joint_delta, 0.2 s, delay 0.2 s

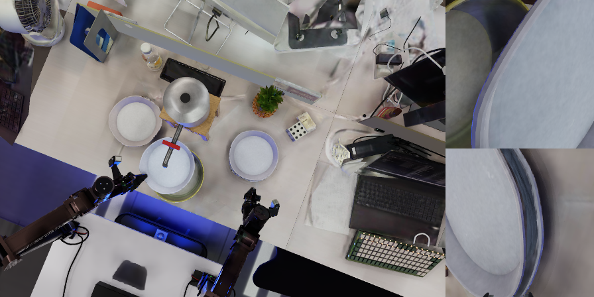R joints -10 88 49 -7 -17 73, 402 -320 91, 68 17 -72, -70 -17 -70, 14. L joints -33 74 49 -11 8 -83, 311 64 176, 58 -56 -59, 42 -41 81, 3. Camera 426 -190 1514, 6 2 -100, 36 -93 0

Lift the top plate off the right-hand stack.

R499500501500500501499 L483475469519512628497
